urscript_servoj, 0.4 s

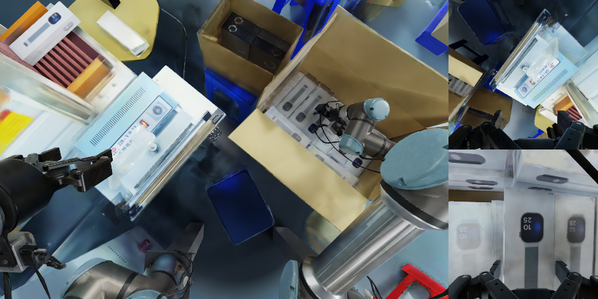R joints 66 -35 103 -162 -77 16, 638 -342 -197, 16 17 -97, 62 75 23, 88. L joints 73 -125 112 -102 -83 -16, 374 330 415, 45 0 -89, -1 100 0, 88. Camera 343 73 780, 14 3 -99, 5 -100 -2
servoj([1.1531, -0.6115, 1.8026, -2.8336, -1.3516, 0.2861]) # right
rq_move(0) # right
servoj([1.2724, -2.1881, 1.9571, -1.7843, -1.4419, -0.2774]) # left
rq_move(0) # left

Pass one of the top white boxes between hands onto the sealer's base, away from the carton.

servoj([1.1415, -0.6156, 1.8146, -2.8325, -1.3551, 0.2756]) # right
